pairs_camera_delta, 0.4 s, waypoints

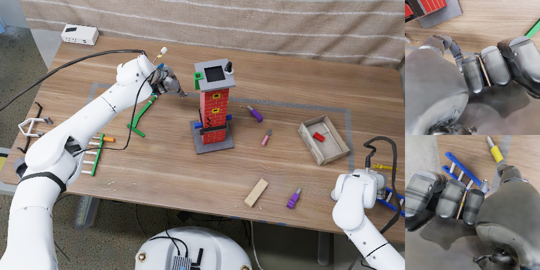R 493 201 1050, 27 77 58, -75 55 -38, 26, tips -48 -145 233, -46 -177 233, -20 -143 135, 1 -143 131, 21 -149 124. L -66 -134 1164, 43 72 54, -37 -41 83, 0, tips -57 161 213, -58 167 214, -32 149 122, -11 151 120, 9 156 112. Camera 1116, 0 -48 -88

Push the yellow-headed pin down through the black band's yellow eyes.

R: position x=+22 y=+36 z=+32 rotation rx=-3.2 ry=+9.9 rz=+2.3 grip=+3 index index_x=+0 index_y=+0 index_z=+0 | L: position x=+0 y=+0 z=+0 thumb thumb_x=+0 thumb_y=+0 thumb_z=+0 index index_x=+0 index_y=+0 index_z=+0
